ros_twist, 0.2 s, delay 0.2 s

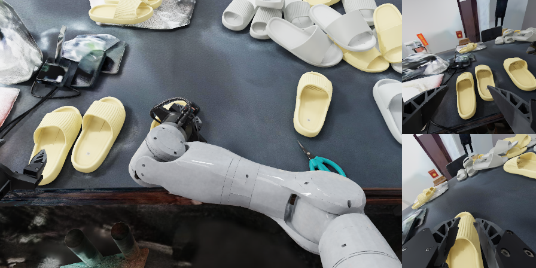R 617 -161 110, 75 -47 -48, -66 -62 -43, 32. L 560 215 197, 86 -32 -40, -43 -87 -24, 78. Camera 87 -29 756, 57 -18 -80, -30 -95 0

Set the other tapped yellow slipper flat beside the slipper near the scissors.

right_twist: {linear: {x: 0.007, y: 0.122, z: 0.001}, angular: {x: 0.00, y: 0.00, z: 0.00}}
right_gripper: {position: 0.034}
left_twist: {linear: {x: 0.000, y: 0.000, z: 0.000}, angular: {x: 0.00, y: 0.00, z: 0.00}}
left_gripper: {position: 0.079}
